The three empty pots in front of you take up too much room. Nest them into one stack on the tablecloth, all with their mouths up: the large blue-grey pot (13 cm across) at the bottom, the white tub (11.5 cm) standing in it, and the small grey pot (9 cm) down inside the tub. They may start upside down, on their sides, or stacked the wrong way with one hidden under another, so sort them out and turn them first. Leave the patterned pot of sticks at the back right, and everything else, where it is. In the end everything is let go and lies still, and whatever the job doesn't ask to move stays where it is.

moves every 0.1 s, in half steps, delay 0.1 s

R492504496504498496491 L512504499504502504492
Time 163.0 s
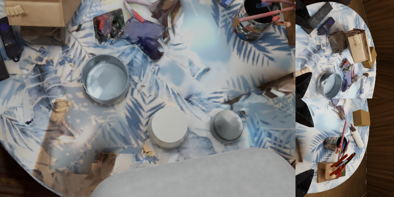C577 R600666301485555582598500518093e577660183 L406668291538557573588500453092e429651178

R486508495506494492491 L522508497508506508492
R479516489506494492493e487482449 L530512494508506508493
R479516489506494492500e497476442 L530514494508506508500e512474457
R481518485503492490500 L532512494508506506500e501466450
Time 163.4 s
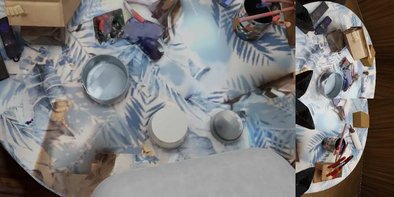C577 R597667300486552584597493521084e574658177 L410669291538554575587508451085e433651175

R487512489504494492500 L523516489502506506500
R485516489504496494491 L524514493504506506491
R483514491506494492491e515470451 L528510494508506508491e502470466
R479518489504494492492e529462446 L530514492508506506492e496462458
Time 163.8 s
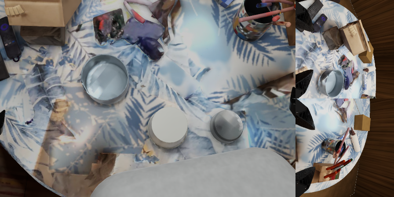C577 R594668299485549586596485525081e572654168 L415671291538552577584515448081e435646168

R481520485503492490500 L529520488504508508500
R477518487506492492500 L530518492506506508500
R485518489502496494500e524470467 L524512495506504504500e488468473
R485516491502496494491e538464466 L524514493506504504491e476460469
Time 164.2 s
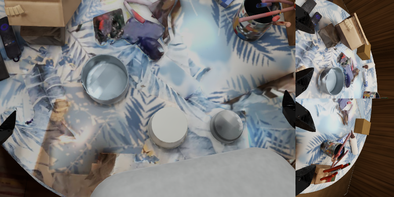C577 R591670297485546587593478528075e575648160 L420673290538549578581523446075e435641162

R481514491505492490491 L525518489504508508491
R479518487505492490493 L530518490506508508493
R479520487504492492500e537464474 L528516494508506508500e485468481
R479516489504492492500e549460475 L530516492506504506500e473460479
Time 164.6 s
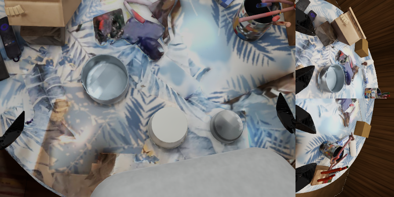C577 R588672296484543589590470531067e579642154 L425675289539546580577531445067e433636158

R483516489502492492500 L527516488502506504500
R483514491504494492491 L526514493504506506491
R483514491506494492491e527474488 L526514495508506508491e473472491
R479516489506494492493e535470488 L530514492508506508493e463464490
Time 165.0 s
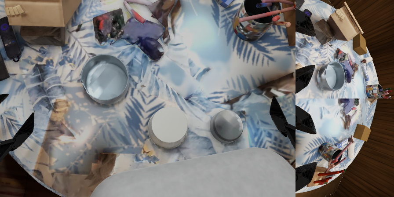C577 R584674295482540590587463534063e585637151 L430676289539543581574537444063e430631156

R477518487503492490500 L531520488504508508500
R477518489505492490500 L532518492506508506500
R486514493504494494500 L524512495506506504500e466476500
R485516491504494494490 L522512495506504506491e456470502
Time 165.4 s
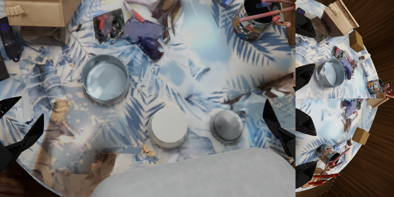C577 R580676293481538591582456536059e590633149 L435679288541541582569544443058e426627155

R482510493505494490490e518488497 L529516488504508508491
R479516489505494490492e518488499 L532516490506508508493
R477514489505492490500 L530514494508506508500e478490505
R481518489505492490500 L530514496508506506500e470488508
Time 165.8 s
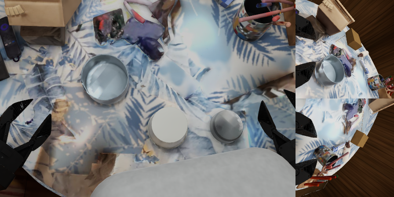C577 R577678292479535591577449537050e592631149 L440681287542538582564552444050e422623155

R486510493504494494500 L528514490504508504500
R486512493504494494491 L524512493504506506490
R482510493508494492491 L524512495508506508491
R481516491505494490493 L528512494510506507493e486498507
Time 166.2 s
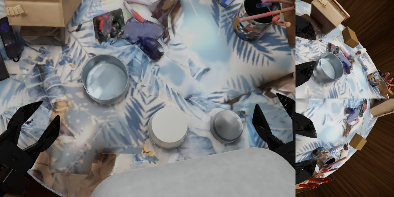C577 R574680290477532592572443538046e593630149 L445683286544536582559558443046e418622156

R481516491505492490500 L528514494508506508500e482498509
R479512491505492490500 L534514492506508508500
R486512493504494492500 L524510495506504504500
R484508493506494494491 L524508497506504504490
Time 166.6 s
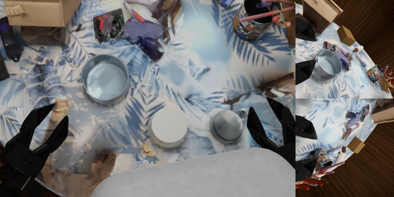C577 R570683289475530592566436539041e594630149 L450685285545533583553564445041e417623157

R484512493506494492490 L526510497508506508490e492506506
R482514493505494490492 L528510496508506508493e490506509
R480510493507492490500 L530512496508508508500
R480510493507492490500 L532512496508508506500
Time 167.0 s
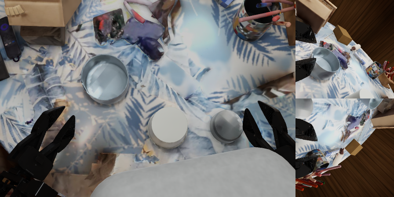C577 R567684287473528592560430539032e594630149 L455687285546531583548570447032e416624158

R486510495506494494500 L524510497506504504500
R486510495506494494491 L522508497506504506491
R484512493505494490491 L526508497508506508491
R480512493505494490493 L530510496510506507493
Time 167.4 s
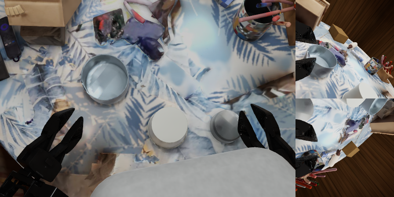C577 R563686286470525592554425538028e595631150 L460688284548529583542575449028e417626159

R480510493508492492500 L530512496510506505500
R482510493508492492500 L530512496508506506500e495510510
R486510495506494492500 L522508499506504506500e490504509
R484508495506494492491 L524508497506506506490
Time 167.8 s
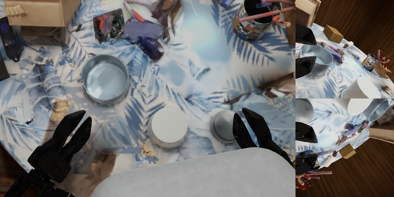C577 R560689284467523592547420537024e596631151 L465690283550525583536581453024e418629160

R482508495506494492491 L526510497508506508490
R482510493505494490493 L528512496508506508493
R482510493507492490500 L530510496508506506500
R482512493508492492500 L530510496508506506500
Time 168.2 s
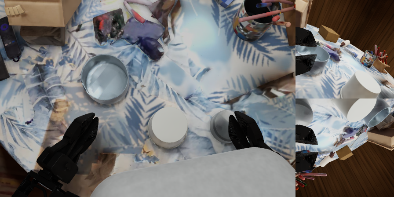C577 R556690283465521591539415535016e596632152 L470692283552523582530585457015e418630161

R486510495506494494500 L524508497506504506500
R484508495506494492500 L524508497506504506500
R482508493507494490500 L524510499508506508500e497510510
R480510493507494490500 L528512498510506507500e495512512
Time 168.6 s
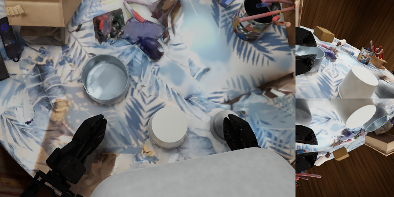C577 R553692281462519590532411532016e596633153 L475694282554521581524589460015e419633162

R482512493506494492500 L530512496508506508500
R482512495506494492500 L530512494508506508500
R486508495506494492500 L520508499506504506500
R486508495506494492500 L520510499506504504500
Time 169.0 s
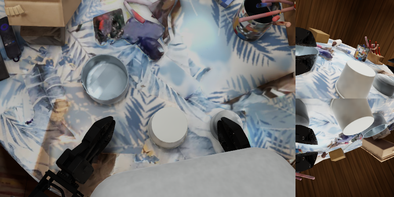C577 R549694280459518589525408530015e596634154 L481696281557519580517592466015e419635164

R484510495508494492500 L526510499508506506500
R482512495508494492500 L528512496508506508500
R484512495506494492500 L524508499508504508500
R486508495506494492500 L522508499506504506500
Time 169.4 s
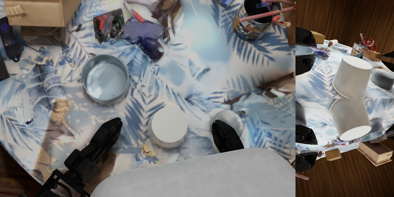C577 R546696278456516588518405526015e595636154 L486698280559517579511595470015e421637165

R488508495506496494500 L520508499506504504500e495508510
R490506497504496494500 L516506499504502504500e493506510
R490508499502496494500 L516508497504504504500
R490506499504496496500 L516506497504504504500
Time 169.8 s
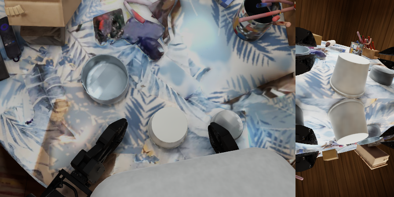C577 R543698277454516587512404524015e595636155 L489699280560516578508596474015e421638167

R492506498504496496500 L514506499504504504500
R492506496 L514504499504502504500
R492504498504498496500 L512504499504502504500
R494506498504498496500 L510504499
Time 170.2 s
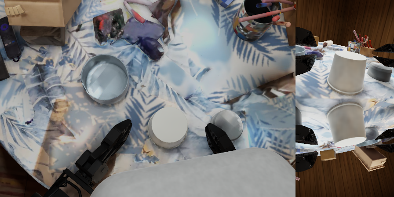C577 R541699277452515587509403522015e595637156 L492700280562516577504597477015e421640168

R494506498 L508504500502502502500
R494504498502498498500 L508504500504502502500
R494502500502498496500 L508504500
R496502500 L508506500502500502500
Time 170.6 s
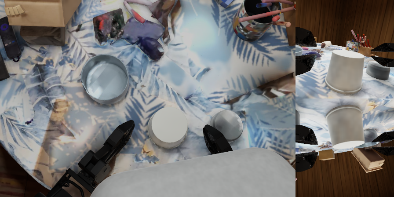C577 R540700276451515586506402521015e595638156 L494701279563515576503598479015e421640168

R494502498502498498500 L508504500502502504500
R494504498504498498500 L508504500e492502508
R496504500504498496500 L508504500504502502500
R496504500 L510502499
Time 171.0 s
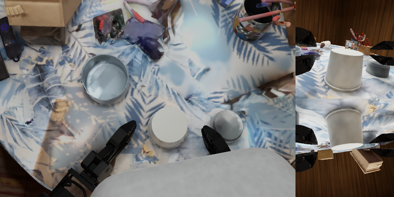C577 R539701276451515586504402519015e595638156 L495701279563515576501598481015e421641169

R494504500502498498500 L510504499502502504500
R494504498 L508504500
R496502500502498498500 L508502500
L504500502
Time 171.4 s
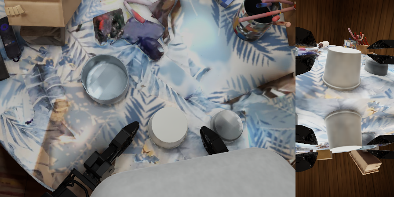C577 R538702275450515585502402518015e595638157 L497702279564515576499598482015e421641170

hold
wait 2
R492508500 L506508500
R486514501 L512514499
R484514501 L514514497
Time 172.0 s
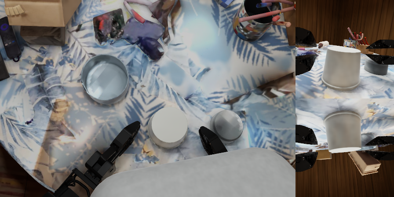C577 R537703275449515585501402518015e594639157 L498703279564515576499598482015e422642170

R486512503 L512512499
R488512503 L510512499
R488510501 L510512499
R490510501 L510510499e495506512
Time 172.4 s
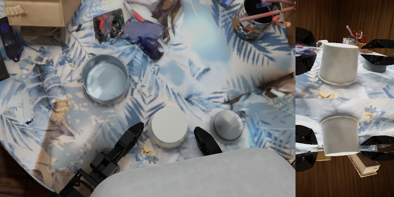C577 R535706276449515585501402518015e592641158 L500706279564515576499598482015e424644171

R490508501 L508508500e493506512
R492506502 L508506498
R492504500 L508506498
R492504500 L508504498
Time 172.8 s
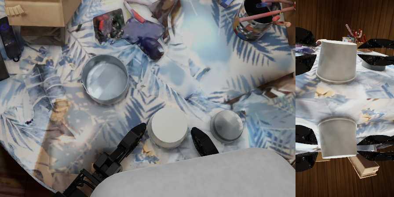C577 R533707276449515585501402518015e591642159 L501707279564515576499598482015e424645172

R490502501 L510502497
R490502501 L508502498
R492502500 L508500500
R492502500 L508502500e494502508
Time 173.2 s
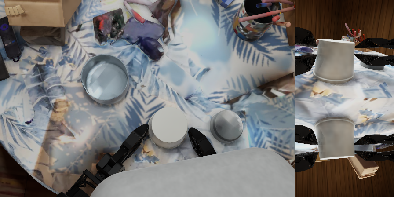C577 R531708275449514585501402518015e590643159 L503708278564515576499598482015e425645172

R494502500 L506502500e490502509
R494502500 L506502496
R492502500 L508500496
R490500499 L510500495
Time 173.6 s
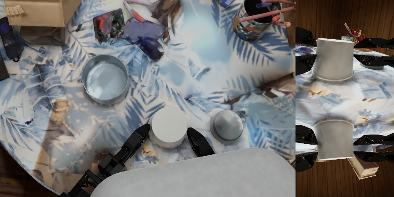C577 R530708276450514585501402517015e589643159 L504708278563515576499598482015e424646173

R486500497 L512500493
R484500495 L516500493
R484500495 L516500491
R484500495 L516500491
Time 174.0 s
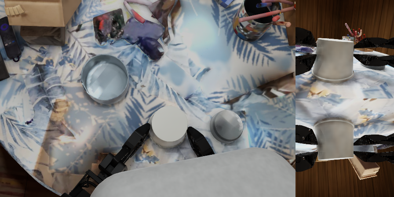C577 R530708276451514586501401517015e588644159 L504708279562515577498598483015e425646173

R484500493 L514500491e494502506
R484500493 L513500489e494502506
R484500493 L515500489
R484500493 L513500489
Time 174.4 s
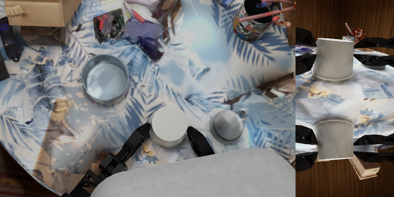C577 R531708276451514586501401517015e588643159 L504708279562514577498599483015e424646173

R484500493 L513500489
R484500493 L513500489
R484500493 L513500489
R484498493 L513500489
R484498493 L513500489
R484500493 L513500489
R484500493 L513500489
R484500493 L513498489
R481488491 L515488487
R481476491 L515476487
R481466491 L515466487
R482464493 L517462489
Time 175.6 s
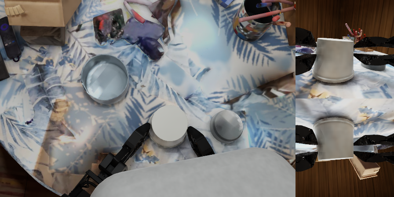C577 R530706276451515586500402517015e588642158 L504706279562515577498598482014e423645173

R482464493 L517464489
R482476493 L517474489
R481488491 L515486487
R481494491 L515492487
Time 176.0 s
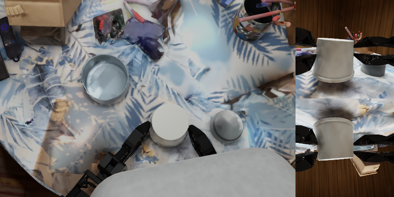C577 R530702276451515586500401517015e589640156 L504702279562515577498598482014e422643171

R481494491 L517492487
R482494493 L517492489
R482494493 L515492489
R482494493 L515492489
R482494493 L517492489
R482494493 L517492489
R481494491 L517492489
R481494491 L517492489
R482494493 L515492489
R482494493 L515492489
R478490493484496505500 L513488489484506499500
R476486495468494506500 L512484491468508500500
R474474495464494508500 L510472493466508498500
R474472495464494508500 L510470491466506496500
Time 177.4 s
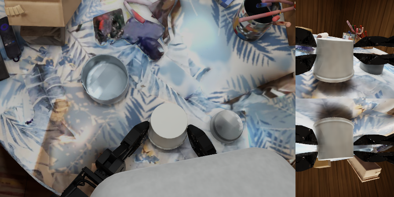C577 R530702276451528583501405533015e590639155 L503702279562528573496594467014e420641170

R472474494465494510500 L507470490464506498500
R472474494465494510500 L507470490464508498500
R470476494465494510500 L506470492466506496500
R470476496465494510500 L504472494466506496500
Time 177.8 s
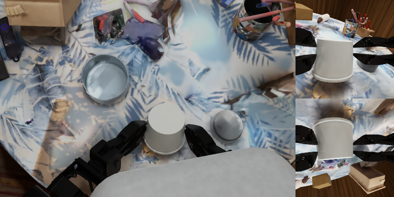C577 R528700275448548571504419558015e591638155 L501701278563548561494581442014e416639171

R470478498467494510500 L504476496466506496500
R468478500467496510500 L504478498466504496500
R466482498465496510500 L502482496466504496500
R464482498467496512500 L500482496466504496500
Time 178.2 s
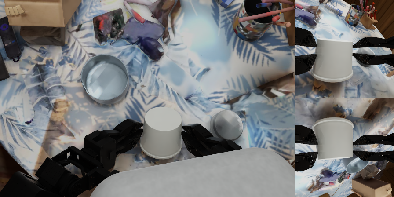C577 R525700274445564554506439579015e589643159 L499700276564563544493561421014e416641174

R464484496467496512500 L500482496466504496500
R466486494465496512500 L500484498466502496500
R464488494467498512500e491538557 L500486498466502496500
R464490494467498512500e498536564 L498488496466502496500
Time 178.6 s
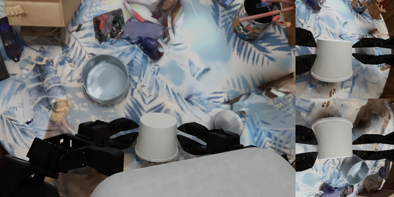C577 R522700273442574535509463592015e584651167 L496700274564573524493537407014e417647181

R461492488465494510500 L498490494466502496500
R461492490465496510500 L498494492466502496500
R461492490465496512500 L497494490464502496500
R463494488465496512500e508522576 L497496488464502496500
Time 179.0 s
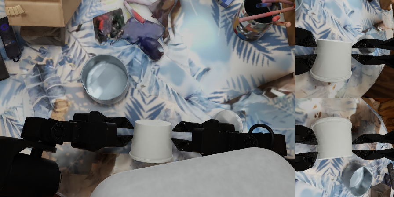C577 R518701271439578514510490599015e582658180 L492701272563577504493511401014e418653191

R463496486465498510500e522516579 L497496488464502496500
R465498482465496510500 L499498482462502496500
R463496480465496510500 L497498482462502496500e472500566
R463496480463496510500e504508568 L497500480462502496500e462492566
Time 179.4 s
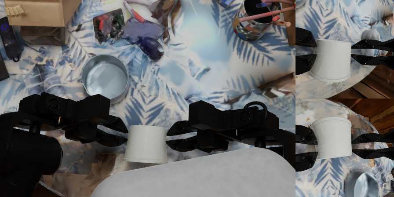C577 R515702268435576494511517598015e583661194 L489702270564575483494483402014e419656202

R459496478463496512500e512504569 L493502478464504498500
R463496476463496512500 L497500474462504496500
R462496474463498510500 L496500472460502496500e479490551
R461496476463498510500e497500554 L494500472460500496500e473484554
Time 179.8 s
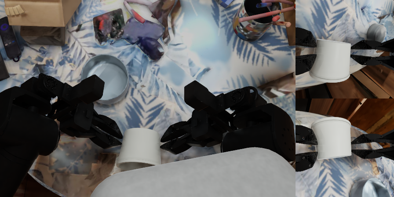C577 R511704264431568475511544589015e584662206 L485703267564568464495457410014e414655213

R458494474463498512500e503496554 L490502472462502498500
R462494472463496510500 L496500470462502496500
R471494482478496507500 L505498478476502495500
R469494484478498509500 L503498480476500495500e480482533
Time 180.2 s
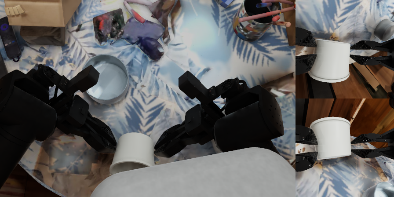C577 R507705260428557460510565575015e584662215 L481705263564557449496436423014e410652222

R465492476469500512500e498496534 L498496472466500496500e476478541
R465488480476498509500e506494534 L497498478476502497500
R471488482478496507500 L503498478476502495500
R467492476470498510500 L500498472468502496500
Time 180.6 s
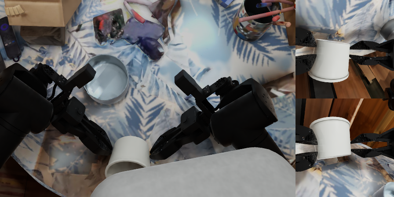C577 R504706257426548452508577563015e584661220 L478705260565548440498423436014e407649227

R469500482474500509500 L501504478472500496500e496488534
R471502490482500509500e495494526 L503508486480500495500
R476504497492498506500e505492526 L508512496492502496500
R486506505 L518514501
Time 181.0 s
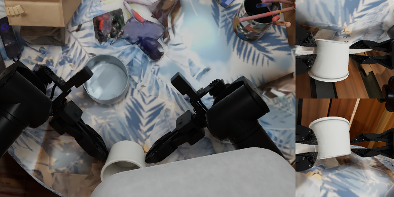C577 R501709255425538446507586551015e582660224 L475708257565538434499414449014e406647232

R488500503 L520504501502502494500e495490520
R486498505508498506500 L518504505508502494500e485482519
R483500511514498505500e517494509 L514508505512504495500
R485504511514500503500e521492511 L516510505512502495500
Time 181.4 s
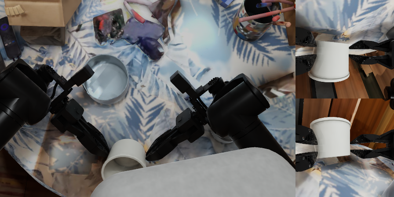C577 R501711257425539447506584553015e583659226 L476710260565540435498416446015e405645235

R488502505510498501500 L518504501508502494500
R486498501510496503500 L518502501510502493500e488488507
R486498505512498503500 L518502505512502493500e484484509
R484498505512498503500 L514500501512504495500
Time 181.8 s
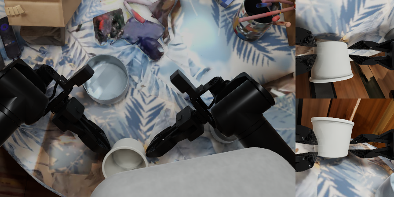C577 R502713259425544450508580560015e586658227 L476713262565545439498420440015e404644236

R488498505512498503500e508498500 L516498501512502493500
R488498505510498503500e508496502 L518498501510502493500
R488496503508498504500 L516498499508502494500
R488494503508498504500 L516498499506502494500e494492504
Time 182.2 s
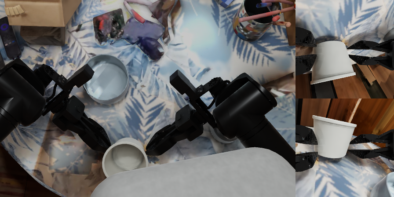C577 R502715261426548454508575566015e588658226 L476714263565549442497425434015e402643236

R488494501508498504500 L514498499506502494500e492490504
R486496501508498504500 L514498499508502496500
R486496503508498504500 L514498499508502496500
R488498503506498504500 L516498499508502494500
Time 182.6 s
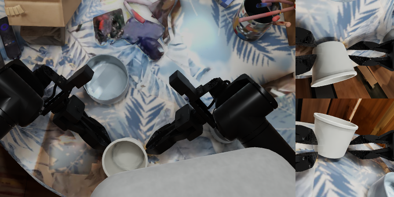C577 R501716262426551456508571570015e588658226 L476716265565551444497429430015e401641236

R488498503508498504500 L516498499508502494500
R488498501508498504500 L514498499508502494500
R488498501508498504500 L514498499508502496500
R490498501508498504500 L514500499508502496500
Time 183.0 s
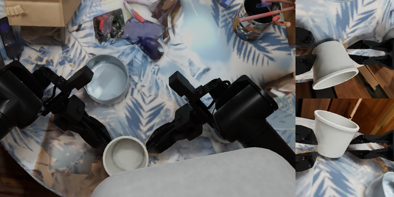C577 R501717263426554459508568573015e589658225 L477717266566554447496432426015e400641235

R490498501508498504500 L514500499508502494500
R488496501506500504500 L514498499506502496500
R488494499 L512496497
R490492499 L514494495
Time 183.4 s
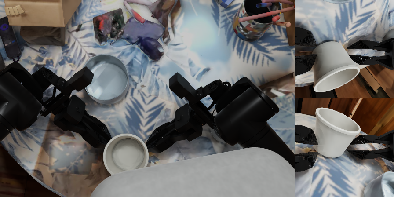C577 R502718264426555461508564576015e589658223 L477718266566556449495436424015e400641234

R490490499 L514494495
R490490499 L514494495
R488490499 L514494495
R488492499 L514494495
R490492499 L514494495
R490492499 L514494495
R488490499 L514494495
R488490499 L514494495
R488492497 L514494495
R488492497 L514494495
R490490499 L514494493
R500490498 L504492496
R512488497 L496492498
R518490499 L490494499
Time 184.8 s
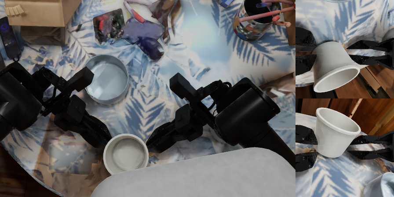C577 R502718264426555461507564576015e590658223 L477718266566555449494436423015e400641234

R522488501504500500500 L484496501
R520480499508500500500 L482494501502498498500
R520476499512500499500 L484494503
R520480499510500499500 L484496501502500500500
